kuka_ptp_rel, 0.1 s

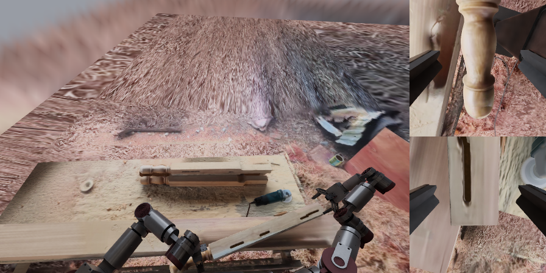R joints 161 -28 -51 -26 -11 126 -159, 382 -690 170, -6 30 -95, 96 28 3, 82. L joints -1 109 -18 -96 -88 103 -57, 155 51 180, 2 -4 -100, -96 -29 -1, 83. Camera -42 32 1254, 69 -4 -72, -5 -100 1

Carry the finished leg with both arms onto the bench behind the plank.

R: PTP_REL {A1 -2.19, A2 -1.10, A3 0.60, A4 -1.33, A5 0.74, A6 -0.34, A7 0.67}
L: PTP_REL {A1 0.10, A2 -0.55, A3 3.03, A4 0.10, A5 -0.04, A6 -3.00, A7 0.78}
